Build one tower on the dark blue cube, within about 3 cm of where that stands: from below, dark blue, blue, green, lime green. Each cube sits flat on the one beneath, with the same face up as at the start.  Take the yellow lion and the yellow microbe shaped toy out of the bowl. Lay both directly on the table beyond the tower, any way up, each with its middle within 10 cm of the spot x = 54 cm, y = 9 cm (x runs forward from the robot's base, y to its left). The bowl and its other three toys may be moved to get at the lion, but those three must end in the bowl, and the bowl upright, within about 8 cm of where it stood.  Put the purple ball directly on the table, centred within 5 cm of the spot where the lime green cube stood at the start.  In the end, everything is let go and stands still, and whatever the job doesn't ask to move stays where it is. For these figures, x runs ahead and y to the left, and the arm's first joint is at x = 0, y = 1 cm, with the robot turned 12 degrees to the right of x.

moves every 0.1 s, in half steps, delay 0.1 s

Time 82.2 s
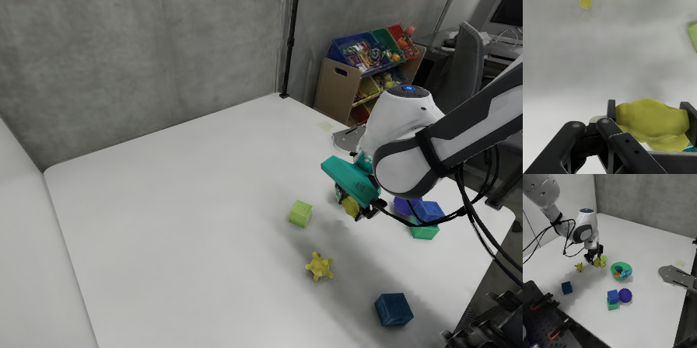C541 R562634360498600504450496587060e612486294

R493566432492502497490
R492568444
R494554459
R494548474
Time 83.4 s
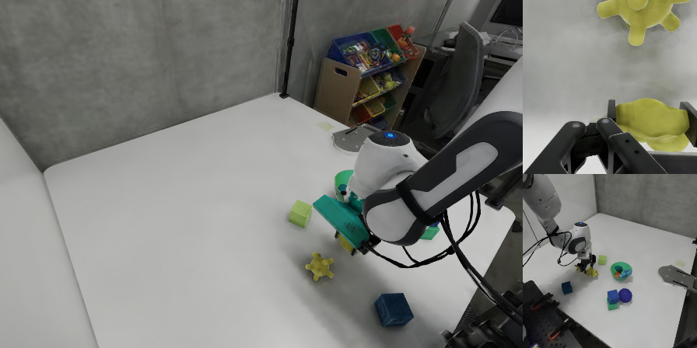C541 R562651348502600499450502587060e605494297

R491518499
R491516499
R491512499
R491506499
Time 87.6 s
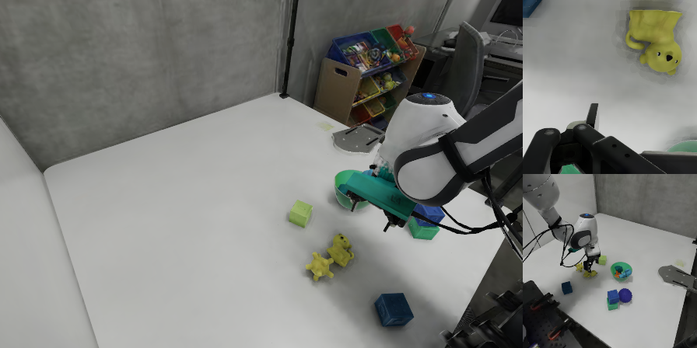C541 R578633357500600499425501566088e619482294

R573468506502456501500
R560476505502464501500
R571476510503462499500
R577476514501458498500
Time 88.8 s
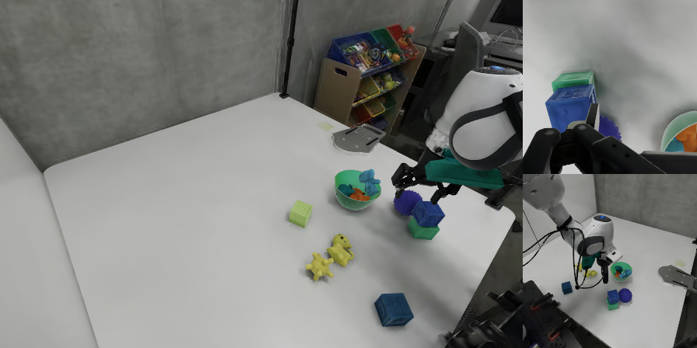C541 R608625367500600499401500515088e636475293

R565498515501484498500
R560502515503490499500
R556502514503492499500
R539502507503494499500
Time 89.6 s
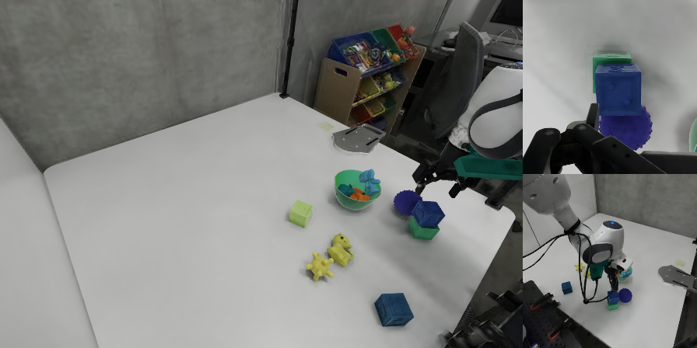C541 R622624371500600499400500509088e641475295

R522518507
R522520507
R520520509
R519520511
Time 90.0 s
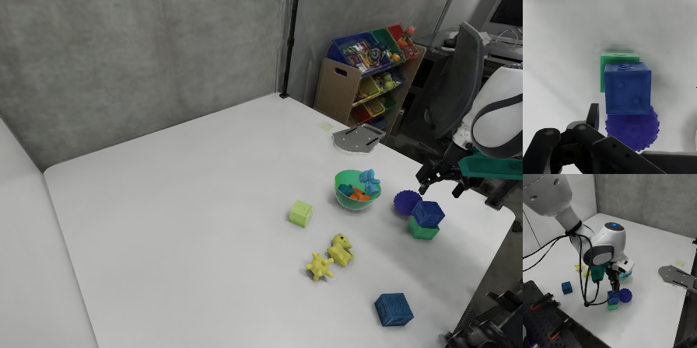C541 R624625372500600498400500508088e642475295

R515518510
R508516510
R505514511
R502514511
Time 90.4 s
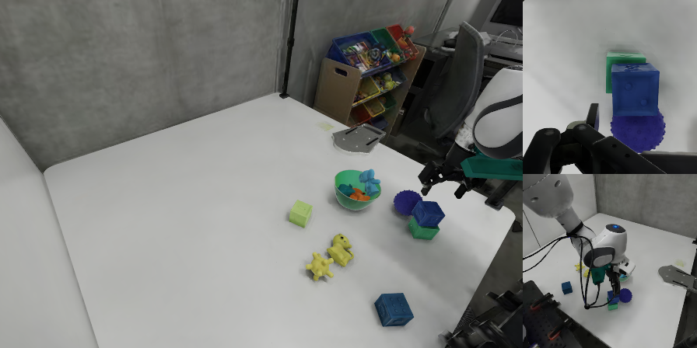C541 R626626371500600498400500508088e643476296

R502514511
R502514511
R502514511
R502510508
R501506506
hold
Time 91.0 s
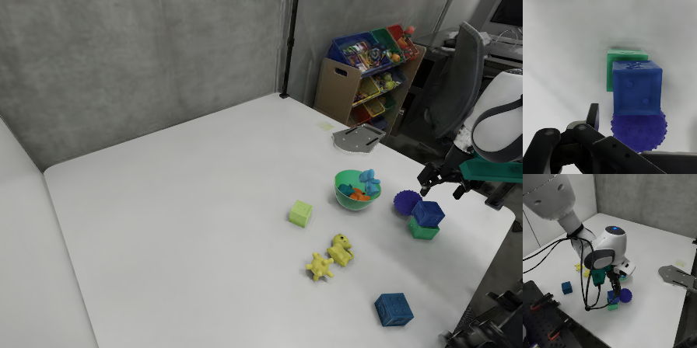C541 R626628373500600500400500508088e642476297

hold
R497496501
R497496501
hold
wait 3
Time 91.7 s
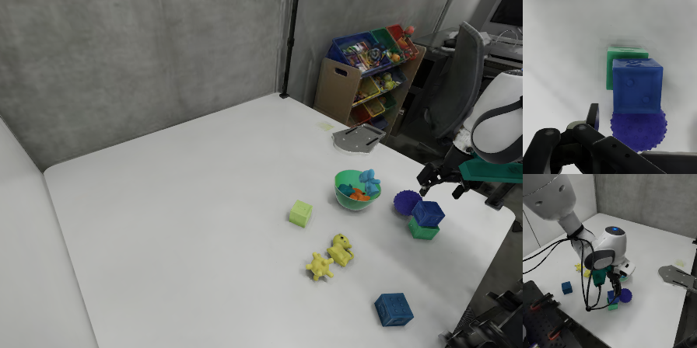C541 R626628373500600500400500507088e642477298

hold
R502518497498498499500
R505538496498496499500
R505560496
R504570498
R504570501500496500500
R502562504
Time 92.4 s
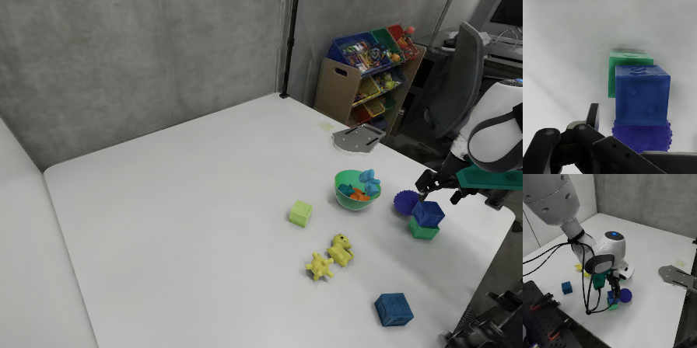C541 R627635372500600499400500506088e642480302

R502544508
R502536508
R502530508
R503528507
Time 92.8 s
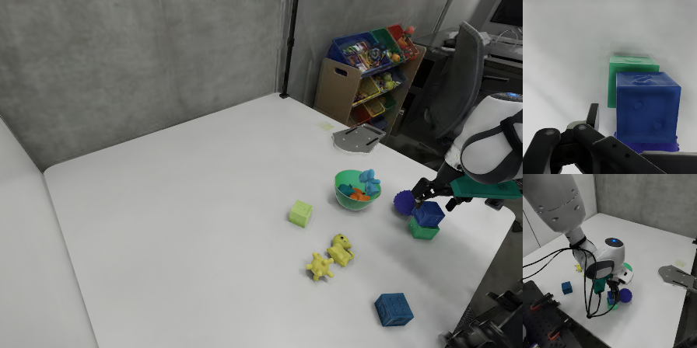C541 R627640372500600499400500506088e641483306

R503530507
R503530507
R504530505
R502526504
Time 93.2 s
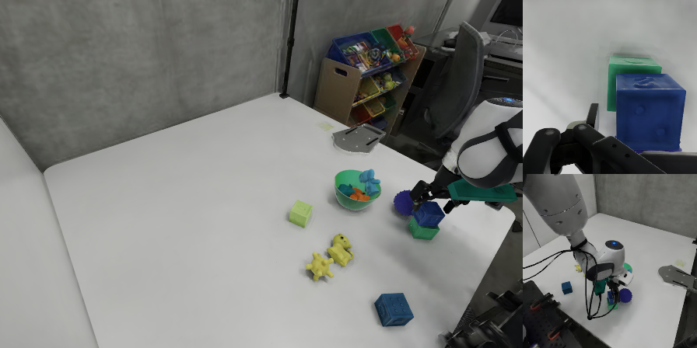C541 R627643372500600499400500506088e641485308

R502520504
R504514505
R503510507
R504510505
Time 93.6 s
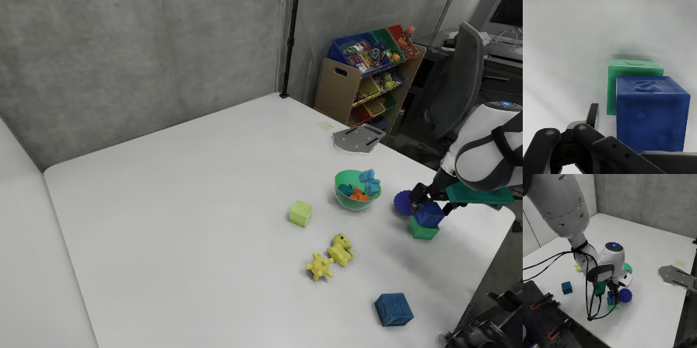C541 R627644372500600499400500506088e641486309

R502508504
R503508502
R503504502
hold
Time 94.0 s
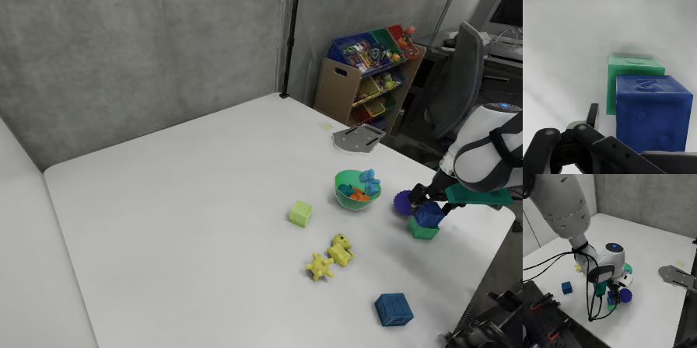C541 R627645372500600500400500505088e640487310

hold
hold
hold
hold
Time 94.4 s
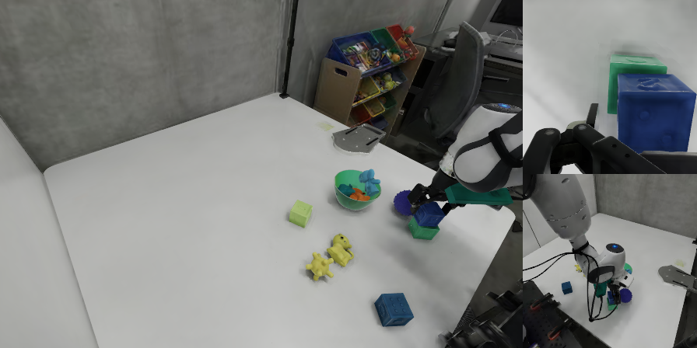C541 R627646373500600500400500505088e640487310

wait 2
R499498497500500500460
R499498497500500500460
R499498497500500500460
R499498497500500500460
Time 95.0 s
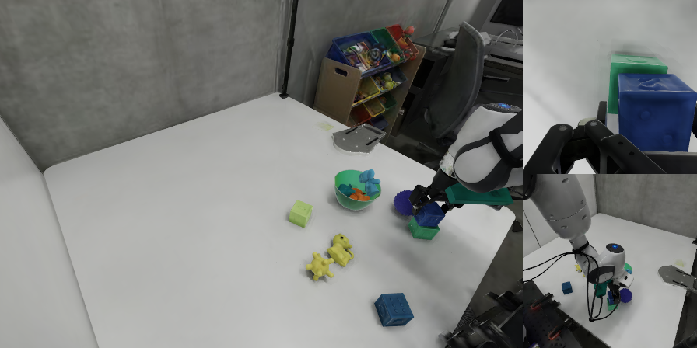C541 R627646373500600500400500505065e640487310

R499498497500500500460
R499498497500500500460
R499500497500500500460
R499500497500500500460
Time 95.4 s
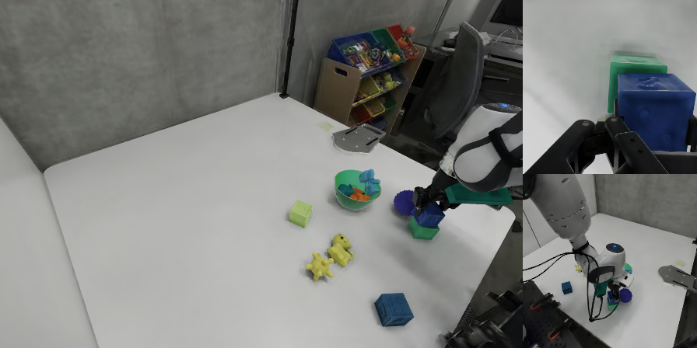C541 R627645373500600500400500505049e640487310

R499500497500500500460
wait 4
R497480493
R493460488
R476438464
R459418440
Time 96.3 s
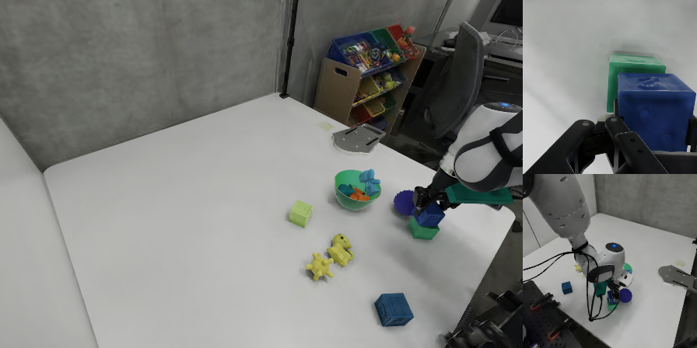C541 R626643372500600501400500504049e640485307

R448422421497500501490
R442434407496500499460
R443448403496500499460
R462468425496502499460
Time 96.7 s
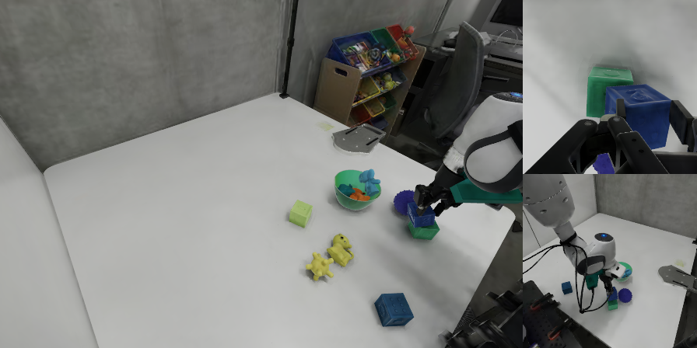C541 R618635362500600502400500501037e638478299

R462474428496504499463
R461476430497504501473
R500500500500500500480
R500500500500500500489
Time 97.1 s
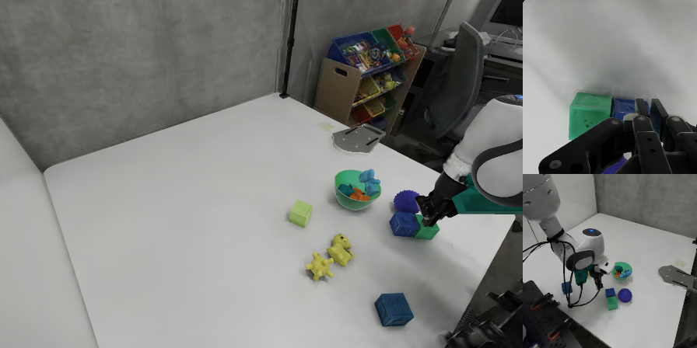C541 R612633353500600500400500499002e637475293

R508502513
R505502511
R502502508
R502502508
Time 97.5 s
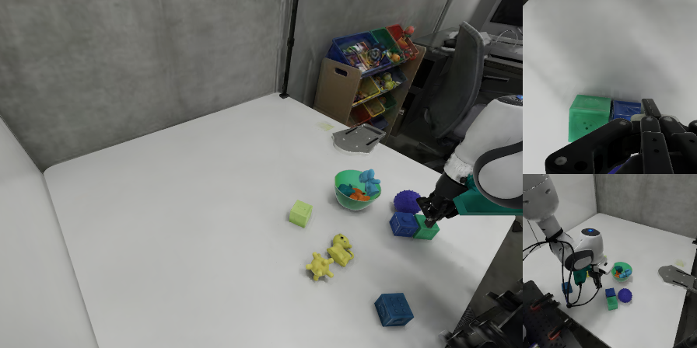C541 R613633354500600500400500500000e637475293

R498498513505514496518
R495494518507530493518
R490494522511542488532
R481494524512548486523
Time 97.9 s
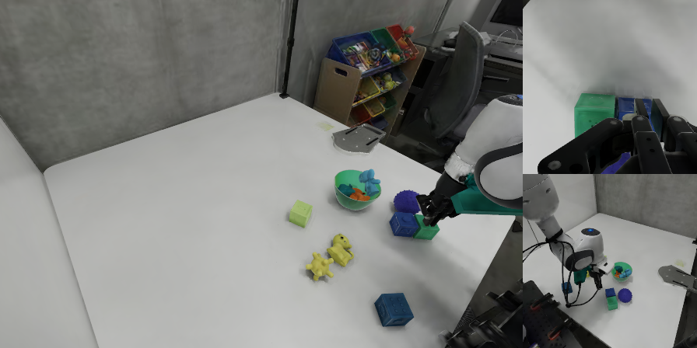C541 R614632356503600503401502510021e635475292

R477496523512550486531
R479500524513552485523
R484504523511552483531
R489506524511552483522
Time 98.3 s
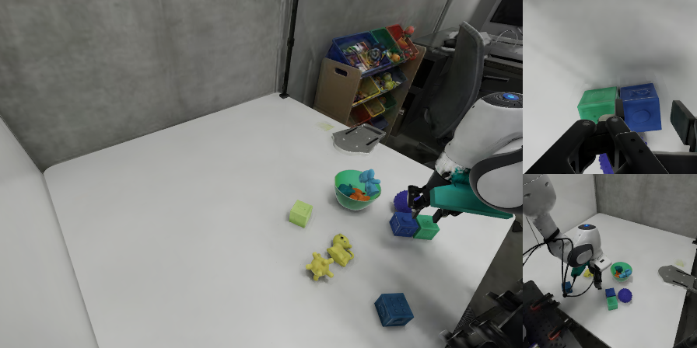C541 R611631359509599508406506535056e629475290

R490508525510554482513
R492508526510554482505
R492506526511554481500
R492506526511554481500
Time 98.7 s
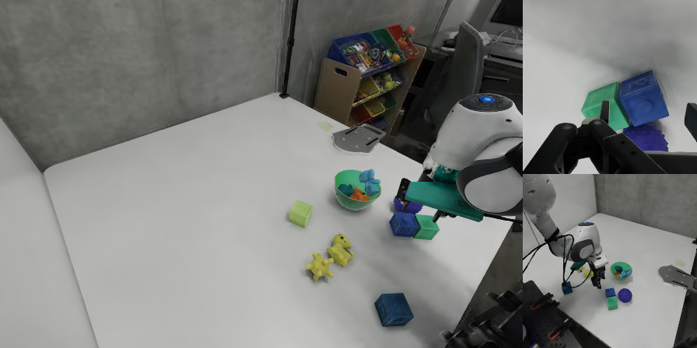C541 R609632361517598510419508558070e622478289

R492506526511552481500
R492506526511552481500
R492508526512554479500
R492508526512554479500
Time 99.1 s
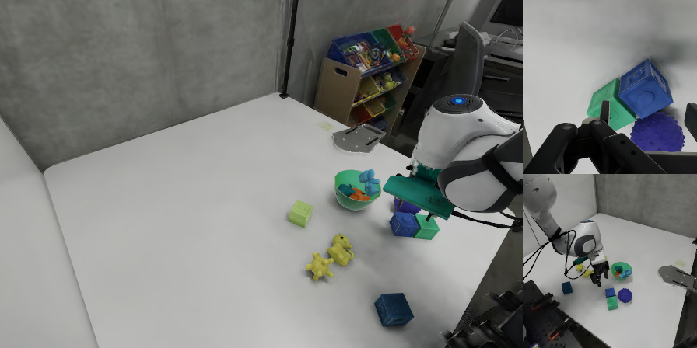C541 R608632364527596510437509577070e614481288

R490508525511556481500
R489510524511556481500
R489510524511556481500
R487510523512554482500
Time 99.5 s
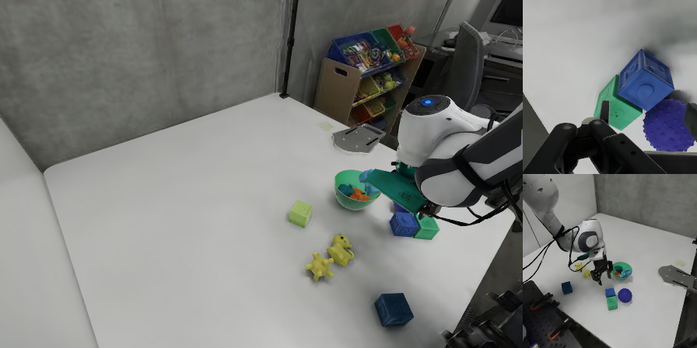C541 R607633367536593507460508591070e608486288

R487510523512554482500
R487510523512556482500
R488510521511556481500
R488510521511554481500
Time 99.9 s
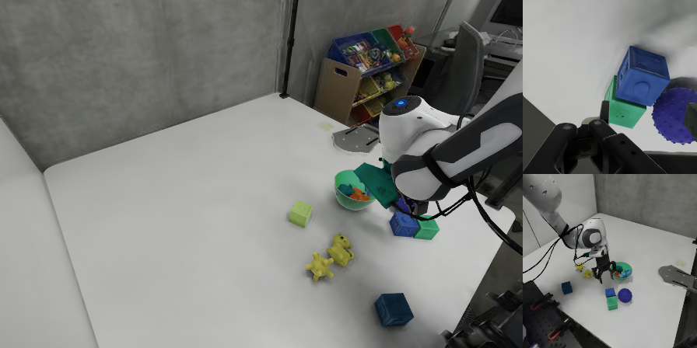C541 R606635370543590503482505598070e602491289

R489508517507540486500
R490512515505528489500
R492512512504520491500
R494512508503518492500
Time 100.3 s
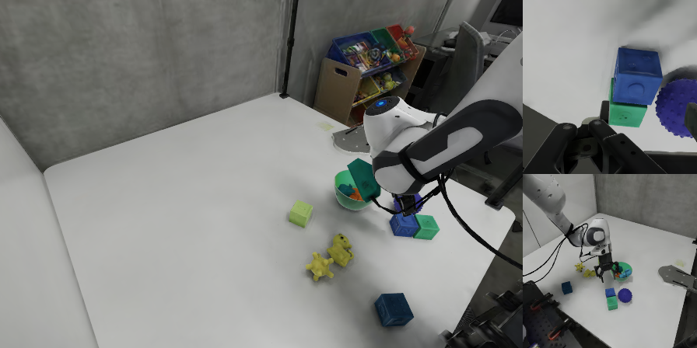C541 R605637373548588499500501600070e598497291

R494512508502516494500
R495508504501512496500
R494504501501510496500
R494500498498510496500
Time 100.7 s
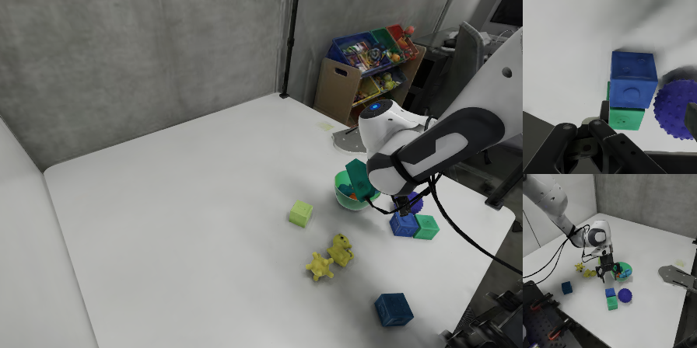C541 R605639374549587499503499600070e596499292

R493498495498508496500
R493496495498508496500
R495496497498508499500
R495498497498506499500
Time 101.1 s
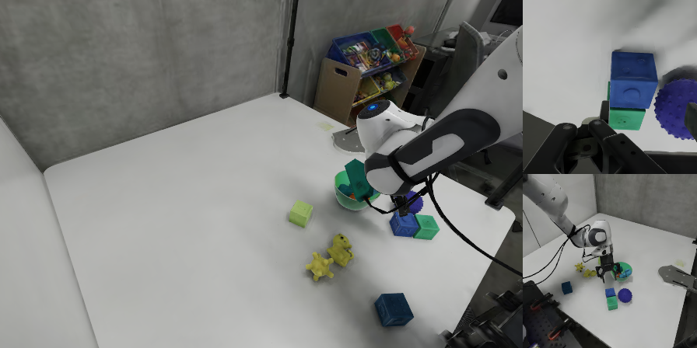C541 R605638374550587497506500600070e596500292

R497498498
hold
hold
hold
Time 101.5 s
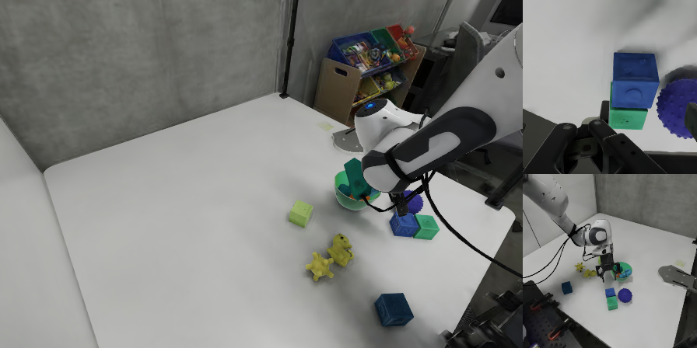C541 R604638374550587496507500600070e595501292

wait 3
R509518497500502500500
R519534494500504500500
R527552492500506500500
R534566492502508501500
R532568495
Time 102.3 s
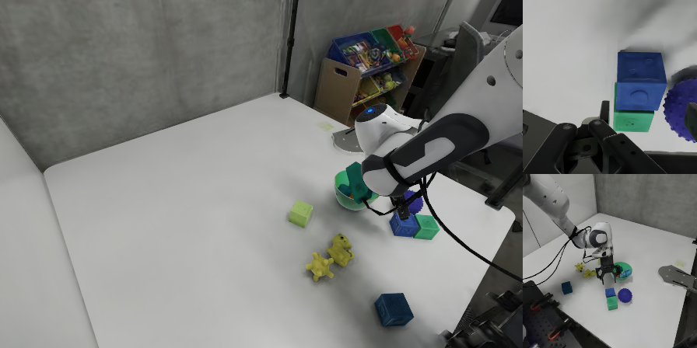C541 R608643372551586493511501599070e594503294

R528568498
R517548500
R512542501
R507536500504498505500
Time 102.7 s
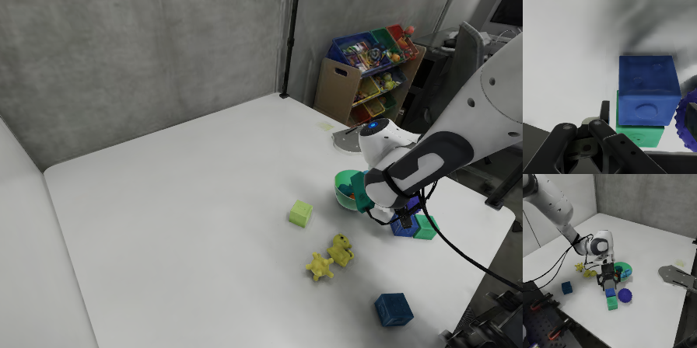C541 R613650372552585493513501599070e593508296

R507534500503498507500
R504530501503498507500
R504528501503498507500
R503526499501498506500
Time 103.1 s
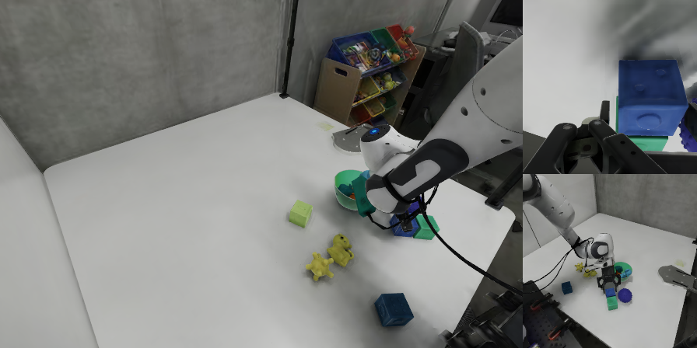C541 R615654372552585493513501599070e593510298

R503526499501498506500
R503526499503498507500
R503528502503498507500
R501524503503498507500
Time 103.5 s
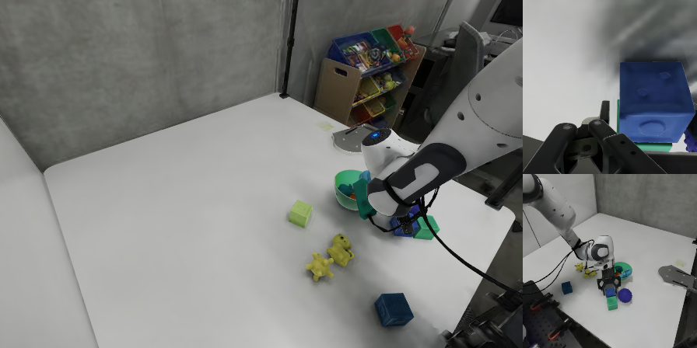C541 R616656371552585493513501599070e593512298

R499518502501496506500
R494514501501496506500
R492510502503496507500
R492508504503496507500
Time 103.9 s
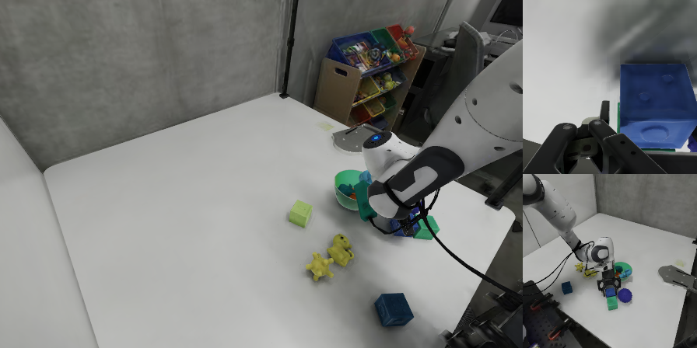C541 R617657371552585492513501599070e593512299

R493508503503496507500
R497506501
R499504497
R502502497
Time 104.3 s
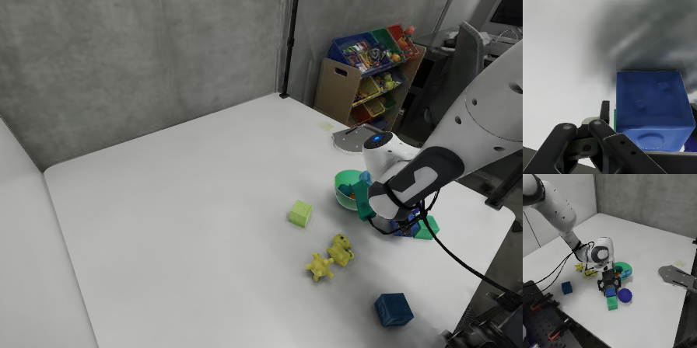C541 R615659372550586494512500599070e593513299

R503498495
R501496496
R499496497
R499494497
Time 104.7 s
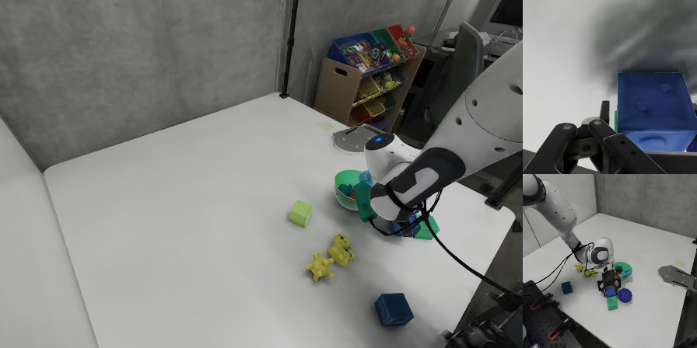C541 R616659372550587494512500599070e593512300

R498494499
R498494499
R498494499
R499496497
R501496498
hold
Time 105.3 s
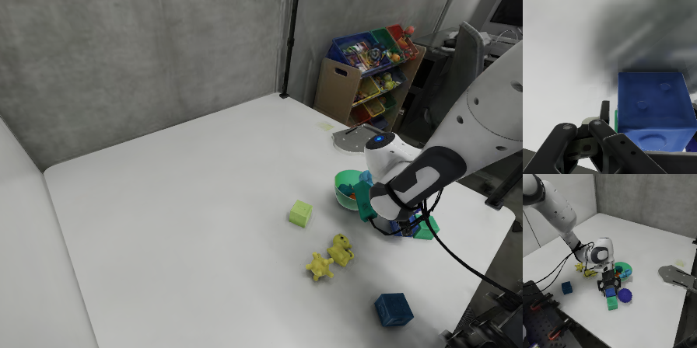C541 R616659372549587494511500599070e593512300

hold
hold
hold
R500500500499500497460
R500500500498500499460
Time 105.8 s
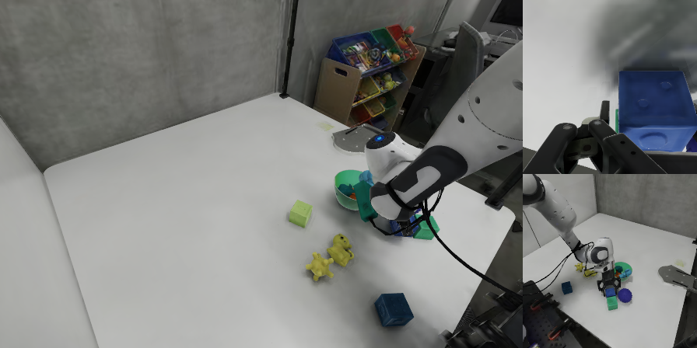C541 R616658372550587494511500599066e593512299

R500500500498502499460
R500500500500502500460
R501502498498502499460
R501502498499502497460
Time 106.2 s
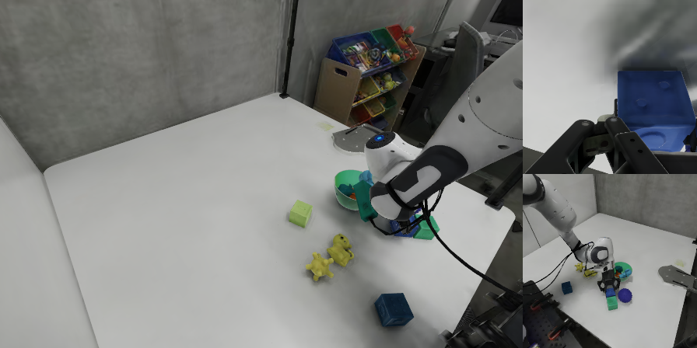C541 R615658372549587494511500599049e593512299

R501502498499502497460
hold
hold
hold
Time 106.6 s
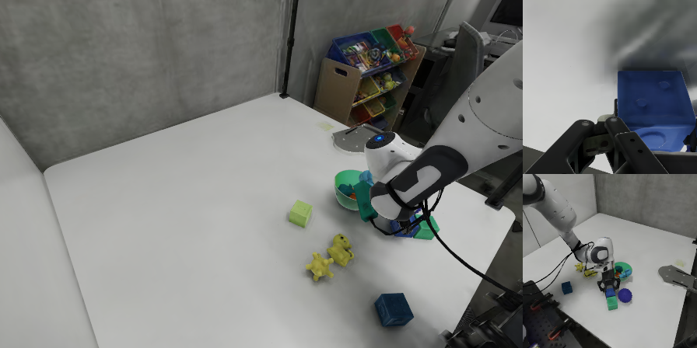C541 R616658371550587494511500599049e593512299

hold
R493482503
R488462504
R477440494
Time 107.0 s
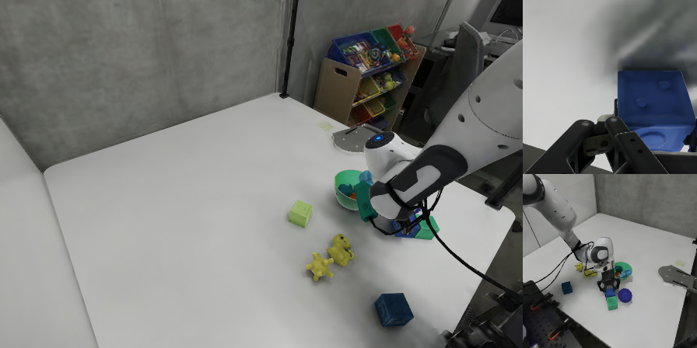C541 R615658371550586493512501599049e593510299

R471420482
R467420470496492509490
R471428458489484517490
R479442449480476525490
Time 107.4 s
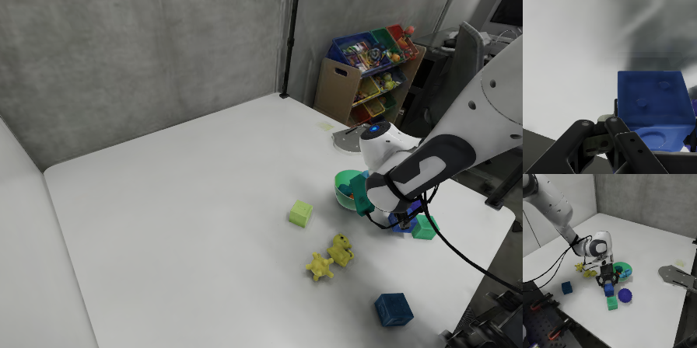C541 R609649369549587494510502600049e595505296

R485452444472470530490
R483460443469468535490
R481464443468468539490
R478466444470468540490
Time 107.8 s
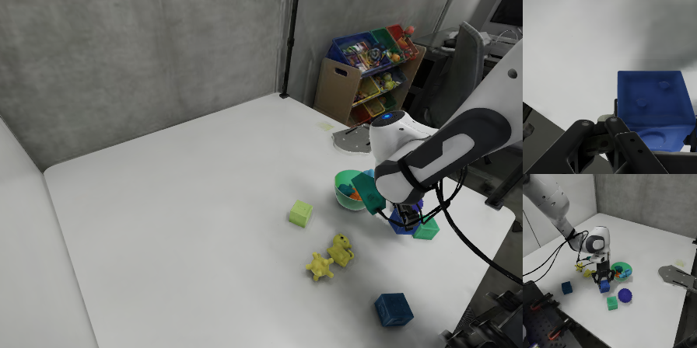C541 R607644363540591487494517598049e601496295

R475468444469468542490
R474470443469466542490
R473472440470466540490
R474472439470468540490
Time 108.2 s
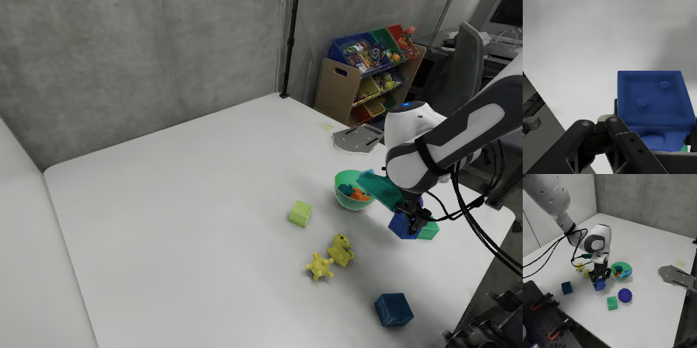C541 R603641356527594478474529592049e610490297

R474474439470468540490
R474474439470468540490
R475476441471468538490
R476478443471468538490
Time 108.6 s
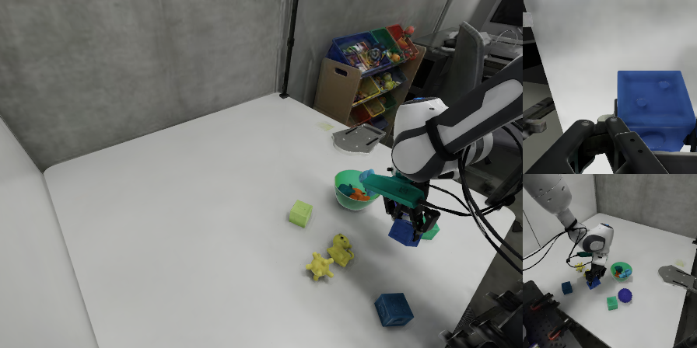C541 R599639348515593466454537581049e616487299

R476480443471468538490
R476480443471468538490
R477482445471468538490
R476482447471470538490
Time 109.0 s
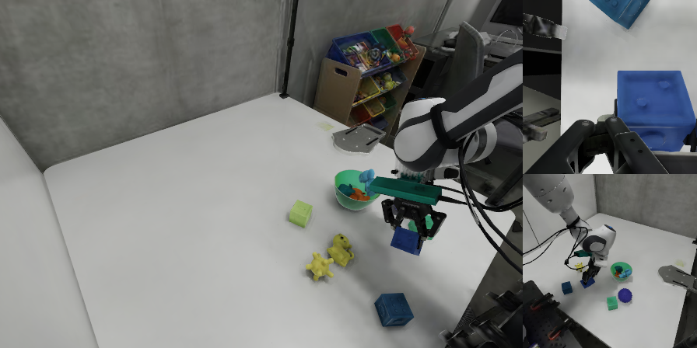C541 R596637339507588454435539565049e621486300

R473484450471470538490
R471486454471470538490
R470490455472470537490
R469496457472470537490
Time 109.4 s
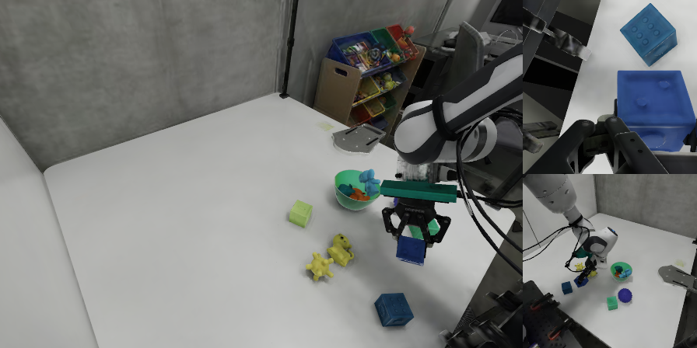C541 R593634331502581441419536547049e623486302

R469502457471470536490
R468508459470472537490
R468512459470472537490
R468514461470472537490
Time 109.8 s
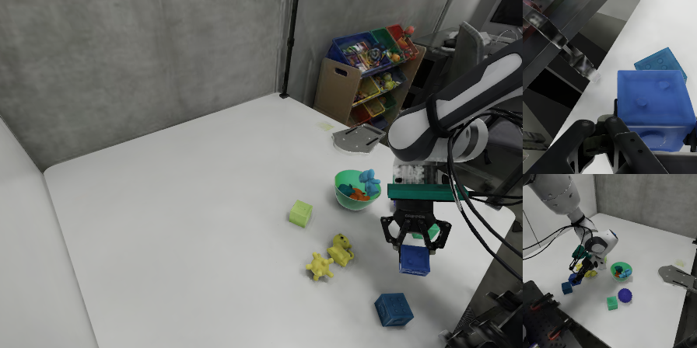C541 R590632323500571430408527527049e624489306

R469514460470472537490
R467516460468472536490
R467518460468472536490
R468524461472474534490
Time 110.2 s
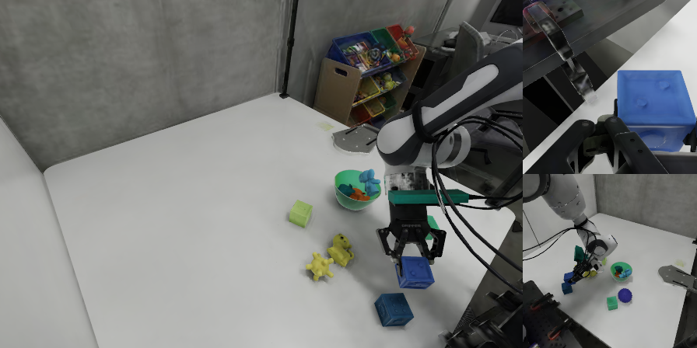C541 R586632315502559419401514508049e623495311

R472530466475478529490
R480528476483484522490
R485530483490492515490
R488528489494496508490
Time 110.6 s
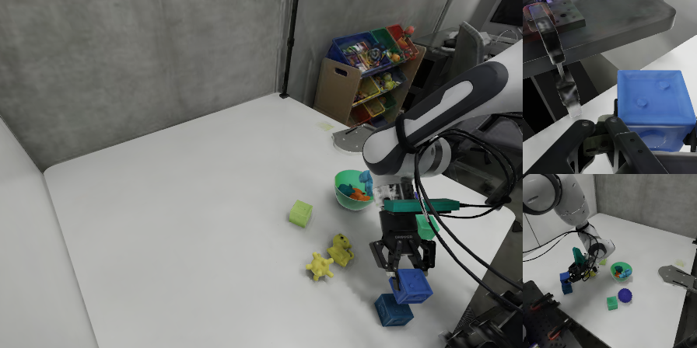C541 R583635309504551414400503497049e621500314

R491526492497498505490
R491524492
R493526493
R493526493
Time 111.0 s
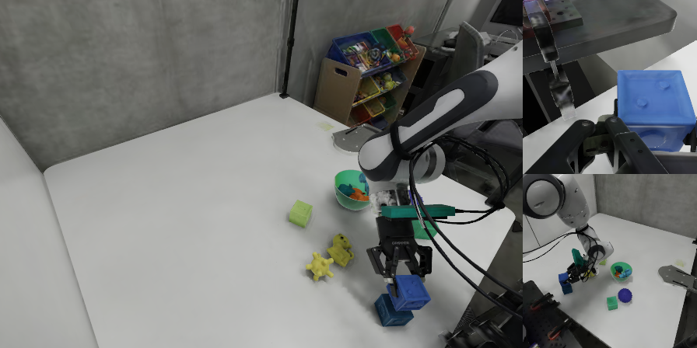C541 R582636307505549413400502496049e620503315

R491530492
R491528496
R493526500
R492524504505502503490
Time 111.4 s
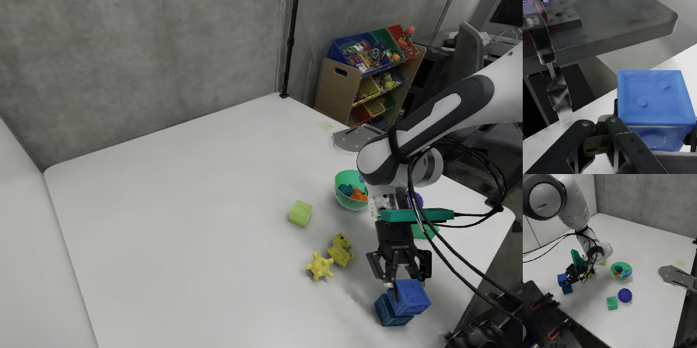C541 R582637306505548412400502495049e620503316

R494522505505502503490
R494522505505502503490
R494522505505502503490
R495520504
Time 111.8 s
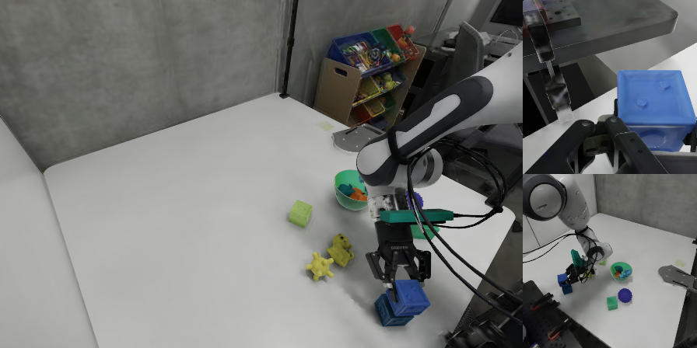C541 R581638306505549413400502495049e620504316

R494514501
R496508499
R494502501
R497498501
